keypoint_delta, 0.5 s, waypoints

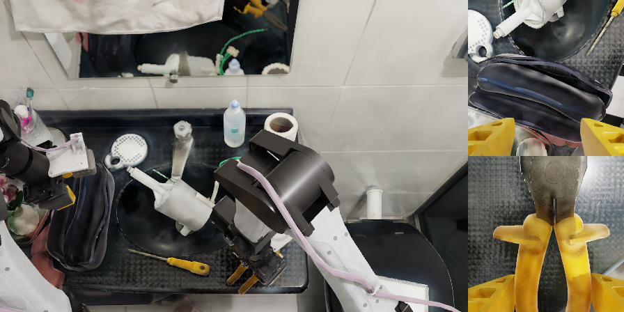R 56 993 238, 9 100 3, 70 -5 -71, 52. L -324 809 344, 30 95 7, 28 -2 -96, 47. Camera 1027, 0 89 45, 100 0 0

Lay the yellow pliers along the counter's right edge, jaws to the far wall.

R494488505524498476466504534 L500500500501500496499500504
